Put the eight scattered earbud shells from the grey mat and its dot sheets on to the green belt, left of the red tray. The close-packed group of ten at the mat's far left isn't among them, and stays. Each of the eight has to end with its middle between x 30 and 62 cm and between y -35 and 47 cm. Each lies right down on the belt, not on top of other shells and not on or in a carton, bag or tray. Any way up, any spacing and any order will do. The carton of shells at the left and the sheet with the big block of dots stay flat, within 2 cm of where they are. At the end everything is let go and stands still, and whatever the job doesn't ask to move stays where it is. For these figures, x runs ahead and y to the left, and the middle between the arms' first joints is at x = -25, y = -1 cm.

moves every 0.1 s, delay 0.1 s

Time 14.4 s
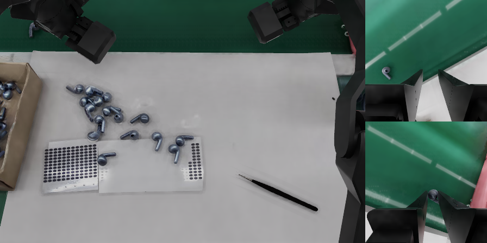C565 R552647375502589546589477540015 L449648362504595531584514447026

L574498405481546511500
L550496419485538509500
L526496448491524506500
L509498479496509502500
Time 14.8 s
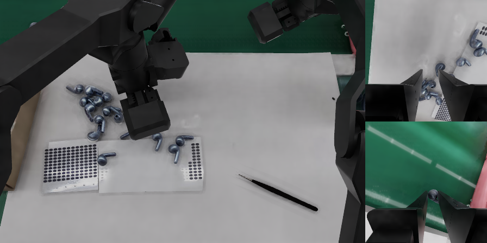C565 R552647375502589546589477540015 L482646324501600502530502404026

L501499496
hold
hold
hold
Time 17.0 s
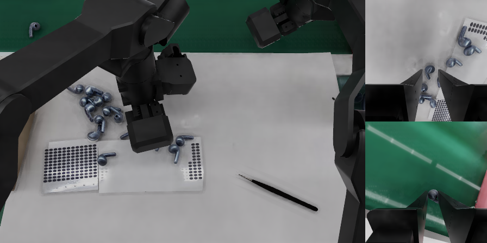C565 R552651375502589546589477540015 L483649321500600500526500403026

R500514500 L500508500
R500509501 L500504500
R500506500 L500502500501500500492
R500503500 L500501500501500501492
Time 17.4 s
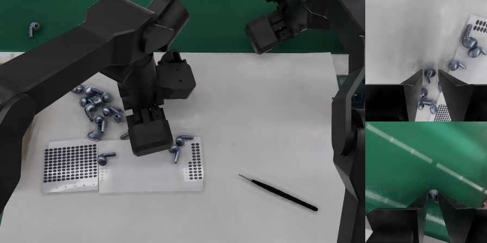C565 R552655375502589546589477540015 L483652321500600500526500403025

R500502500500501500514 L500500501500500501487
R500500500500501500514 L500499501500500500492
R501499500500500499509 L500497500500500500493
R500497500 L499496500500500500494
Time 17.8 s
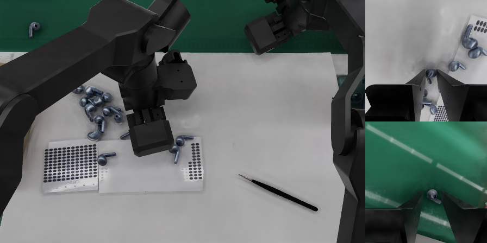C565 R552656375502589546589478540029 L483652321499600500526500403016

R500491500 L500491500500500500494
R500487500 L500487500500501500494
R500485501 L501485501500500500504
R500486500 L501485501
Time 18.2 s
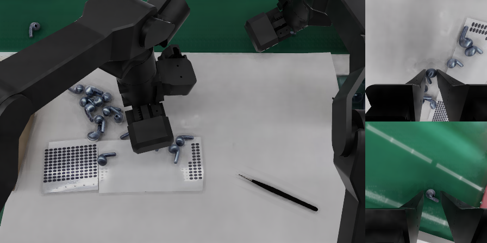C565 R552653375502589546589477540027 L483649321499600500526500403016

R500485500 L500485500
R501486500 L500485500
R500491501 L500491500
R501497500 L500496500
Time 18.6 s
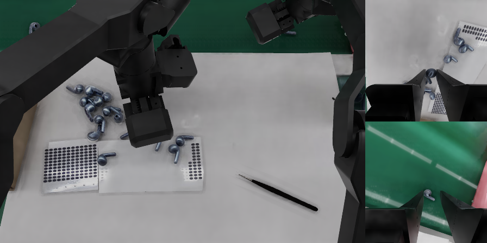C565 R552647375502589546589477540027 L483643321499600500526500403016

hold
hold
hold
hold
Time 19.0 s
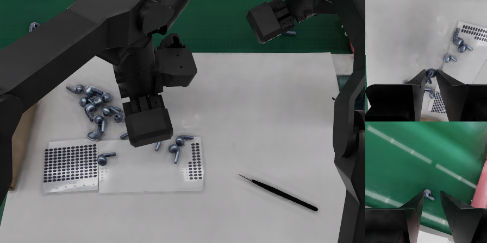C565 R552647375502589546589477540027 L483643321499600500526500403016

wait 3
L497501509502496499500
L485503533506485496500
L467505563512471493500
L446505586517460490500
L427502594520454488500
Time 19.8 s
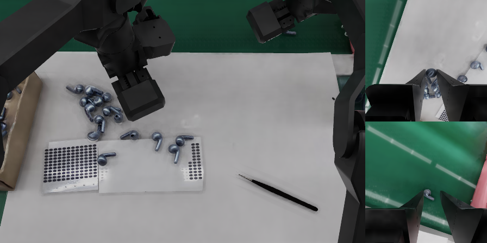C565 R552647375502589546589477540027 L474644338505599512551508414016

L411499590520453488500
L406497576519458489500
L418496555516466491500
L447498532510479494500
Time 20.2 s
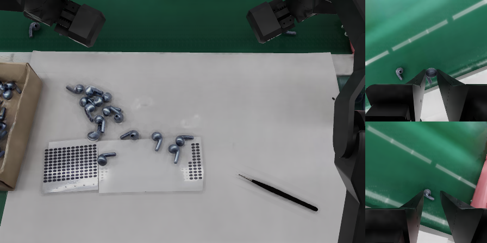C565 R552647375502589546589477540027 L440645370502591541592514464016

L479499512504492497500
L497500502
hold
hold
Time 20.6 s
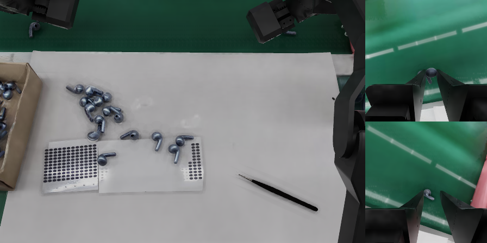C565 R552647375502589546589477540027 L430645376500588547596512477016

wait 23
R492501498499498500500
R469502490496492500500
R439503478492484498500
R415505463488477496500
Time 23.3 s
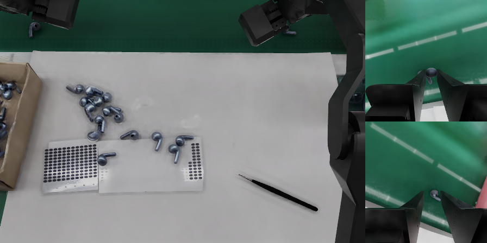C565 R544647372500590543586478547027 L430645376500588547596512477016

R402505448485471495500
R400504433484468494500
R406502422484467493500
R418500416485467492500
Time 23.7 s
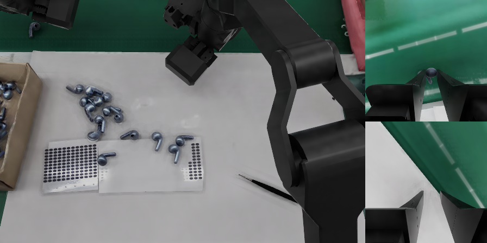C565 R506648350493597522558486580027 L430645376500588547596512477016

R434498418487469492500
R452497426489473492500
R468497441491479493500
R483498464495488496500
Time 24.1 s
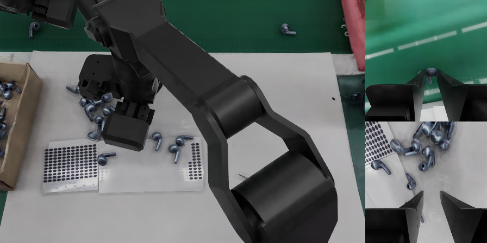C565 R481647319498600503520498598027 L430645376500588547596512477016

R495499486498495498500
R500500498
hold
hold
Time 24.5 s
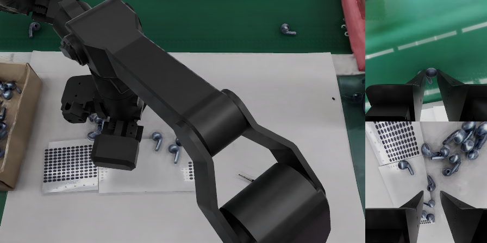C565 R479646313500600499513501599027 L430645376500588547596512477016

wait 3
R500505500 L500505500
R500509501 L500509500
R500510500 L500512500
R500509499 L500513500
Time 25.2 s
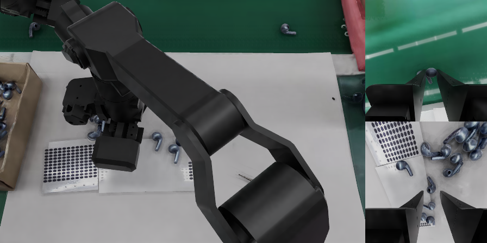C565 R479649313500600499512501599027 L430646376500588547596513477016

R500507500 L500514500
R500507500 L500513500
R500507500 L500513500
R500507499 L500512500
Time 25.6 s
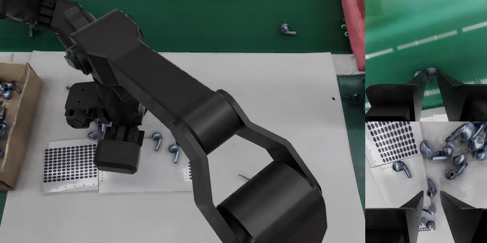C565 R479651313500600499512500599027 L430651376500588547596513477016

R500505499 L500508499
R500502499500500500490 L500506499
R500501500500500500490 L500505500
R500500500500500500489 L500503500499500500514
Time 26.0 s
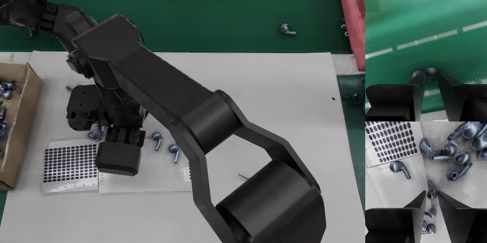C565 R479653313500600499512501599019 L430654376500588547596513477016

R500499500500500500492 L500502499499500500513
R500498499500500500493 L500499499500500500509
R500496500500500500495 L500497500
R500492500500500500495 L500494500
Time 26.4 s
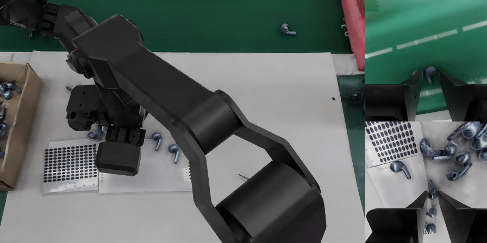C565 R479653313500600499512501599015 L430654376500588547596512476027

R500489500500500500495 L500490500
R500487500501500500504 L500489499
R500487500 L500488500
R500488500 L500488500
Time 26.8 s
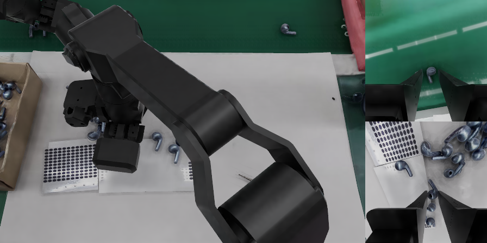C565 R479649313500600500512500599015 L430650376500588547596513477027

R500488500 L500489500
R500492500 L500494500
R500497501 L500497500
hold
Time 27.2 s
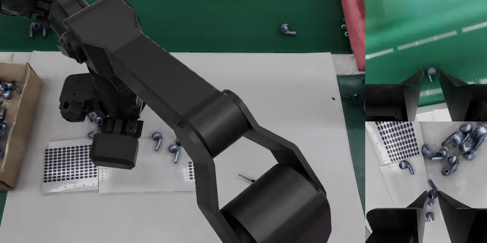C565 R479645313500600500512500599015 L430647376500588547596513477027

hold
hold
R505501508501504501500
R514502531504514504500
R532505561508527507500
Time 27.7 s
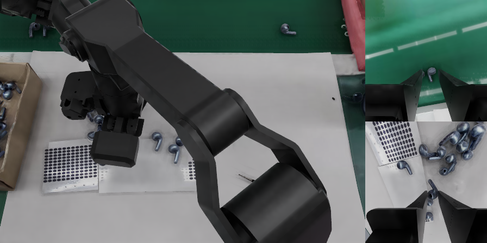C565 R480645316499600502516499599015 L430647376500588547596513477027

R552505584513538510500
R574503595516545512500
R592501595517548513500
R603497585518547512500
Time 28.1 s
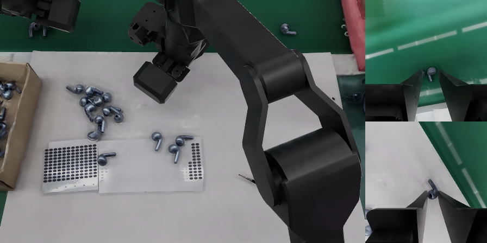C565 R503648349493597522565488575015 L430647376500588547596512477027

R603496568517542511500
R587496548514532508500
R557497526508520505500
R522498510503508502500
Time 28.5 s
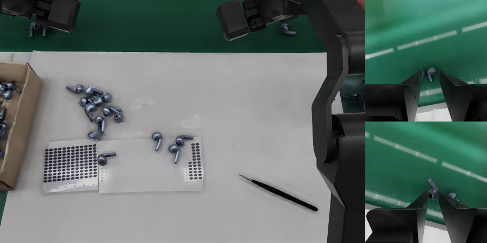C565 R541647374499589545595487528015 L430647376500588547596512477027

R503499502
hold
hold
hold
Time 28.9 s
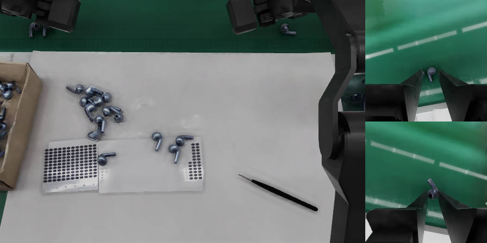C565 R543647375500589546596487524015 L430647376500588547596512477027

hold
L512502495498501500500
L542503483494505499500
L579504463488511498500
L605505439483515499500
L611503417481517501500
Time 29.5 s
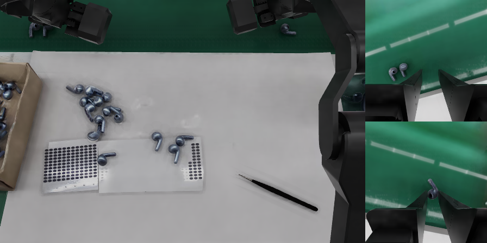C565 R543647375500589546596487524015 L446648369504592539595509469027

L605502401480518504500
L587499396481518506500
L564497402483516507500
L540496420487512507500
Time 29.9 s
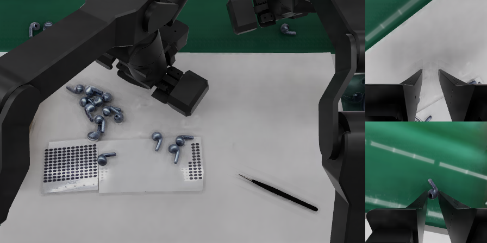C565 R543647375500589546596487524015 L491647327505599509582501442027

L521498450493507506500
L507499480498503503500
L500500497
hold
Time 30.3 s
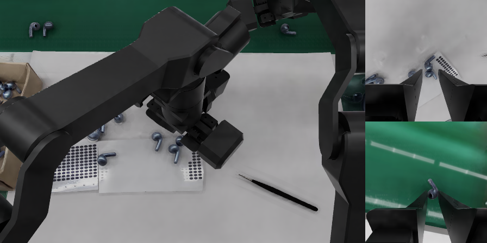C565 R543647375500589546596487524015 L499646310499600500576500435027

hold
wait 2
R500506500 L500505500
R499512500 L499510500
R499516500 L500510500
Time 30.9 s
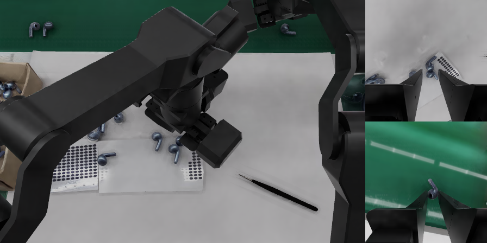C565 R543647375500589546596487524015 L499647310499600500576501435027

R500515500 L500509500
R500514500 L500507500
R500514500 L500507500
R500509501 L500505500
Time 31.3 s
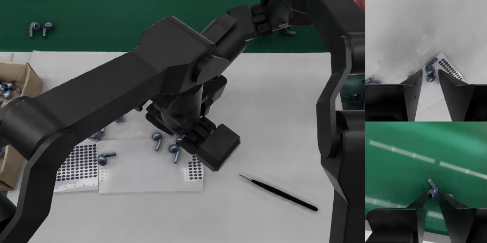C565 R543654375500589546596487524015 L499650310499600500576501435027

R500506500 L499505500
R500503500 L499506500
R500501500500499500514 L500505500499500500491
R500501500500499500513 L500502499499500500491
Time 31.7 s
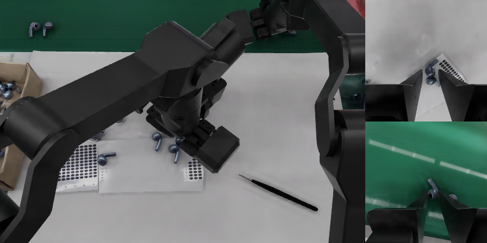C565 R543656375500589546596487524017 L499652310499600500576501435025

R499498500500500500509 L500500500500500500487
R500496500 L500500500500500500492
R500494500 L500499500500500500493
R499491500 L500498500500500500494
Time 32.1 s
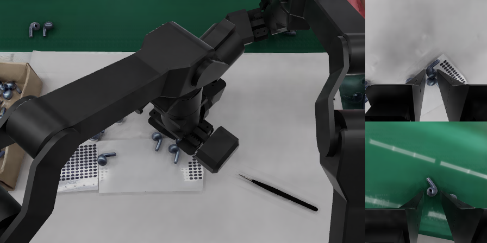C565 R543656375500589546596488524027 L498653310499600500576501435016

R499491500 L500497500500500500494
R500492500 L500497500500500500494
R500489501 L500493500
R500486500 L500488500
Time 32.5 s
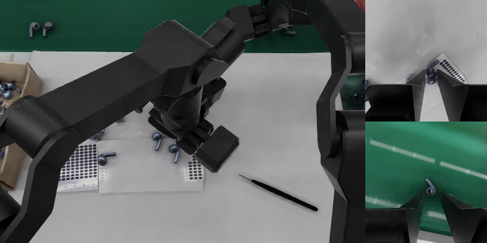C565 R543653375500589546596488524027 L499652310499600500576501435016

R500484501 L500484501
R499484501 L500484501
R499491500 L500491500
R500497499 L501497500
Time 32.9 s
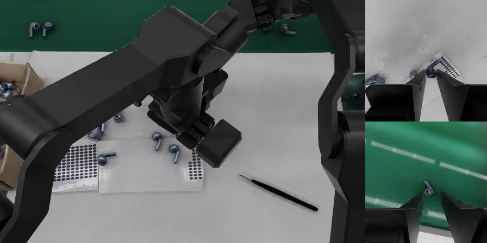C565 R543647375500589546596488524027 L499646310499600500576501435016

hold
hold
hold
L497501508501498499490
L488502531505492496490
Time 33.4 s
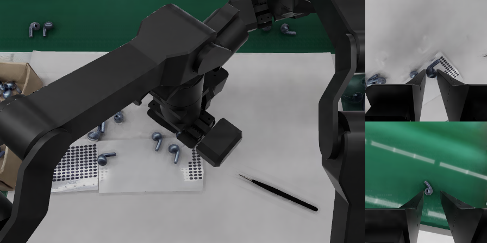C565 R543647375500589546596488524027 L499646311499600500576501435016

L474503562510485493504
L456503587514479491500
L436502600517475491500
L418499601519474492500
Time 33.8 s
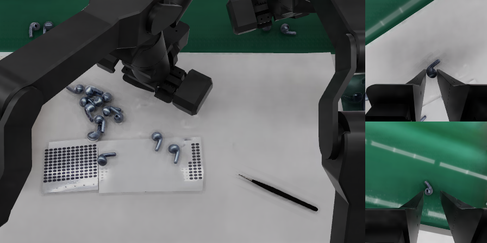C565 R543647375500589546596488524027 L489647331506599512586500450015

L407497591519475493500
L406495575518477495500
L419495554514482497500
L448496530509489499500
